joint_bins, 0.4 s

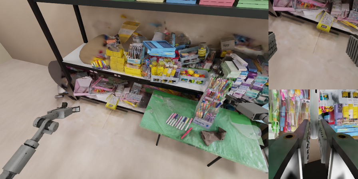R joints -104 98 145 -96 83 56 116, 582 -573 367, 93 14 -34, -11 99 9, 10. L joints 74 103 -95 -80 8 43 -19, 612 444 230, 75 0 -66, 1 -100 2, 81. Torso joints 103. Base. Camera 60 0 957, 71 1 -71, 0 -100 -1

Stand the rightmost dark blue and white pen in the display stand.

134 149 121 139 143 81 80 0 128 128 128 128 128 128 128 255 128 128 128 128
